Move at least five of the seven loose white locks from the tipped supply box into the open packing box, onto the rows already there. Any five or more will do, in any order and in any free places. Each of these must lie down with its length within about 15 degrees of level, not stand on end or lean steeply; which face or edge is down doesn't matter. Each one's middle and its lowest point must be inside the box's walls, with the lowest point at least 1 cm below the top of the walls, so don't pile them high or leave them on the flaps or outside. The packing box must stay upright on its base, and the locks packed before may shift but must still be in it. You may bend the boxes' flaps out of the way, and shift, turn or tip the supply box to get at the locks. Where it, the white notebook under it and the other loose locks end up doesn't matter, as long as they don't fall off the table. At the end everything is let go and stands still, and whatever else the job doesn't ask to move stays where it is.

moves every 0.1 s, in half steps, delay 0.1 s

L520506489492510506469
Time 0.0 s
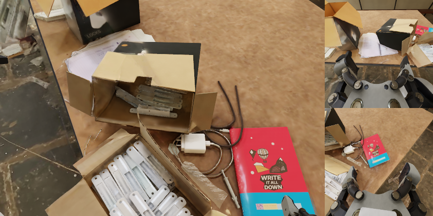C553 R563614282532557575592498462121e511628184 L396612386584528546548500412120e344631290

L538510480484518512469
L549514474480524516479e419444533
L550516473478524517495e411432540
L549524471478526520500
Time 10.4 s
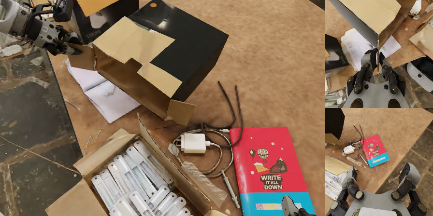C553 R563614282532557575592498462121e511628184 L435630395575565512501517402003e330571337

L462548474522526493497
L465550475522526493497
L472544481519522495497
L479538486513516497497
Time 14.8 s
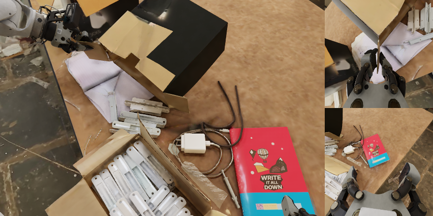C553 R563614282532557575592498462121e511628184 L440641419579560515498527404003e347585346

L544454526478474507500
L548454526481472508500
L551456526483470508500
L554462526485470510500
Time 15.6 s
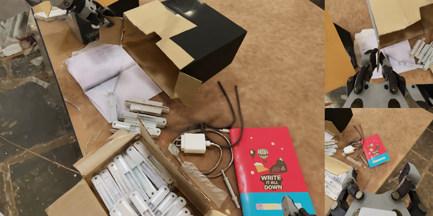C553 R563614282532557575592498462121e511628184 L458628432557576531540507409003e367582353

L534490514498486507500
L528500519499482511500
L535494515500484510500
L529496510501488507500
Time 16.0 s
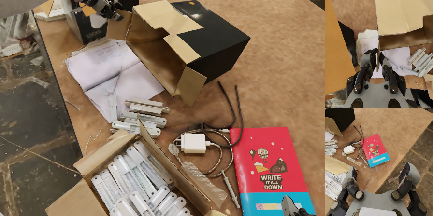C553 R563614282532557575592498462121e511628184 L464626435549579537550509414004e378580354

L522498508501490507500
L518500506499492506500
L515500506499494506500
L512502506499494506500
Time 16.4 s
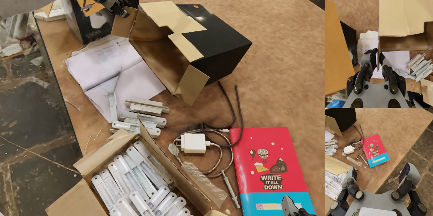C553 R563614282532557575592498462121e511628184 L467625437543581540556511418004e386578354

L512502506501494504500
L512502506501496504500
L509502505501496504500
L507502502
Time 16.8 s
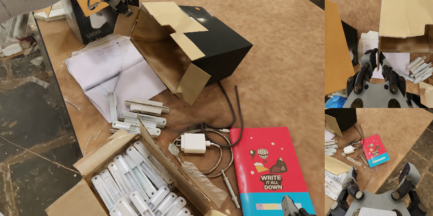C553 R563614282532557575592498462121e511628184 L470625438540582542559513420004e391577354

hold
hold
hold
hold
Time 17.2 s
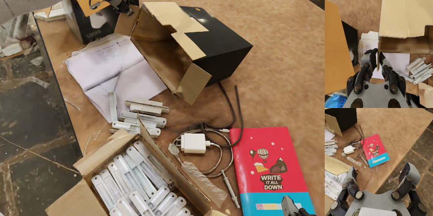C553 R563614282532557575592498462121e511628184 L470625439539582542559513420004e393576353

L499502498498500501540
L499502498498500501540
L500500500500500500540
L501498502502500499524
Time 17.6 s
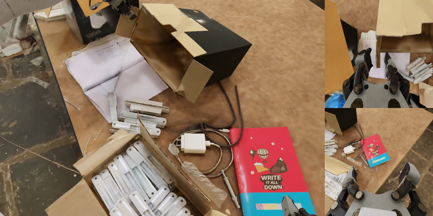C553 R563614282532557575592498462121e511628184 L470626438539582542559513420039e393576353

L500498500500500500512
hold
hold
hold
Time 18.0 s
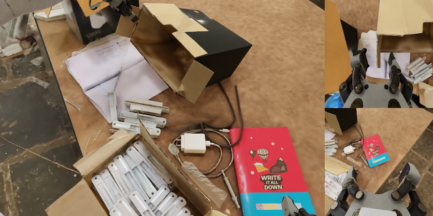C553 R563614282532557575592498462121e511628184 L470626438538582542559513420056e392576353

hold
L488476489
L479452476
L472458458500508500500
L471476441498516501500
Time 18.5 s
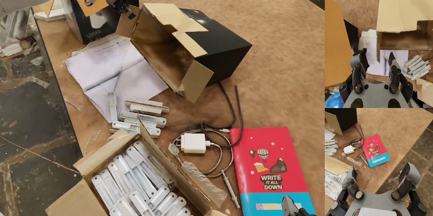C553 R563614282532557575592498462121e511628184 L467619433539582541557513419056e385576354

L476494453497512502500
L485516458497514502500
L490536449495520504500
L487550442495524507500
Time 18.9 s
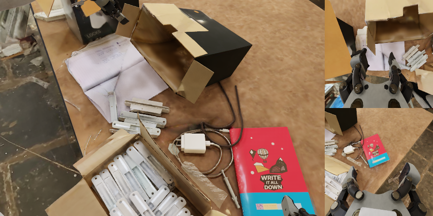C553 R563614282532557575592498462121e511628184 L464620424542584535548512413056e376577355

L491532466497514505500
L493532465495514504500
L493538452495520504500
L488550443495524507500
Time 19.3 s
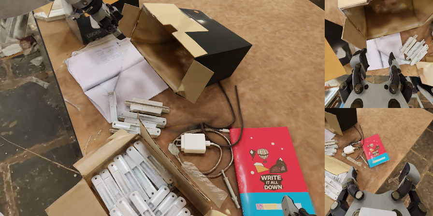C553 R563614282532557575592498462121e511628184 L463627415543586527536511407056e371580354

L490532465497514502500
L497532464497514502500
L501540453495520504500
L502550442495524507500
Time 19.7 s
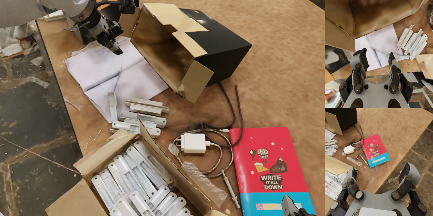C553 R563614282532557575592498462121e511628184 L463635405544588517520509402057e368582353

L507552448495524507500
L517552451495524507500
L524552450494524505500
L533552451494524505500e535530495
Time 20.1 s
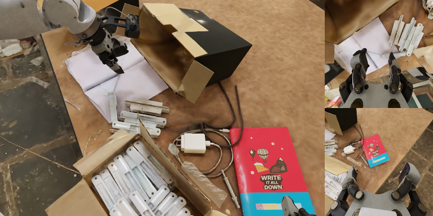C553 R563614282532557575592498462121e511628184 L466645394542590506503506400057e371585353

L536552456495522507500e545532495
L541550455494522505500
L528532470495514504500
L525534477497512502500
